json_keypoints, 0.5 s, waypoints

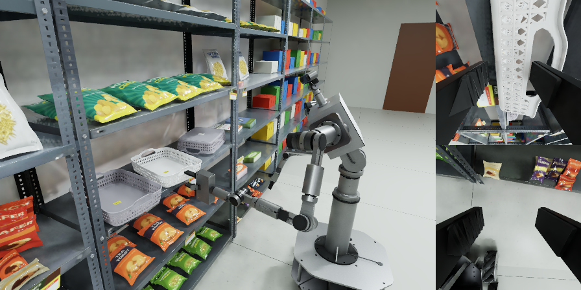R 525 -426 -424, 32 -3 -95, 0 -100 3, 72. L 784 468 12, 94 -33 1, -1 0 100, 58. Base. Head 26 32. Camera 204 1488 615, 36 -87 -34, -92 -38 0
{"right": {"points": [485.6, -423.0, -310.1, 524.8, -380.4, -424.9, 524.4, -472.4, -422.2]}, "left": {"points": [670.7, 508.1, 11.1, 783.7, 468.5, 50.7, 784.1, 468.2, -26.8]}, "base": [0.0, 0.0, 0.000], "head": [0.449, 0.563]}

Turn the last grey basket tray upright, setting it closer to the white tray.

{"right": {"points": [485.7, -423.0, -310.2, 524.9, -380.4, -424.9, 524.6, -472.3, -422.3]}, "left": {"points": [640.2, 507.8, 20.9, 751.8, 466.8, 62.4, 753.7, 465.5, -13.4]}, "head": [0.448, 0.561]}
